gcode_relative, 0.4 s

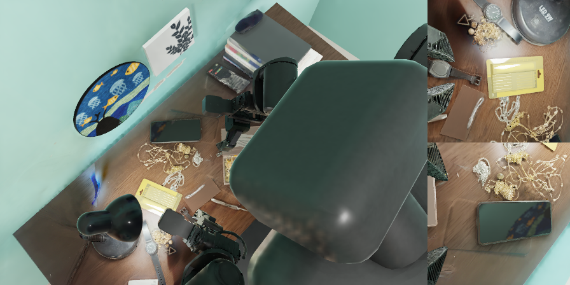R 318 -152 39, 33 27 -90, 63 -78 0, 90. L 186 114 77, 36 0 -93, 20 -98 8, 33. Camera 117 103 1018, 18 -22 -96, -77 -64 0

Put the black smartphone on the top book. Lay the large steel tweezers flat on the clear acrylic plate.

T1 G91 G1 X29.1 Y14.8 Z-3.5 A-1.5 B1.6 C1.5 S90.3
T2 G91 G1 X-16.6 Y-44.3 Z-6.7 A-0.5 B6.9 C4.4 S31.7
